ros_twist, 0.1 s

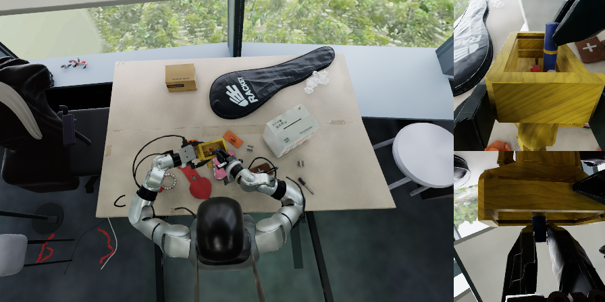R 304 2 176, 77 55 -33, -45 83 32, 12. L 314 52 160, 34 -87 -35, -94 -27 -23, 62. Camera 3 -15 1039, 33 -2 -94, -6 -100 0

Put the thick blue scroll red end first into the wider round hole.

right_twist: {linear: {x: 0.003, y: 0.004, z: -0.018}, angular: {x: 0.00, y: 0.00, z: 0.00}}
right_gripper: {position: 0.000}
left_twist: {linear: {x: 0.000, y: 0.000, z: 0.000}, angular: {x: 0.00, y: 0.00, z: 0.00}}
left_gripper: {position: 0.021}
